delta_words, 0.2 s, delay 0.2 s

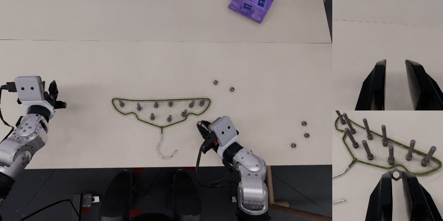R 128 650 130, -52 54 66, 81 5 59, 12. L -279 626 231, -9 48 87, 100 0 10, 22. Camera 719, 5 97 25, 100 -5 0

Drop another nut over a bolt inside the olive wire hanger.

R left 37 up 8 near 1 tipaway 4 ccw 8 tipleft 1 close 12 L right 0 open 1
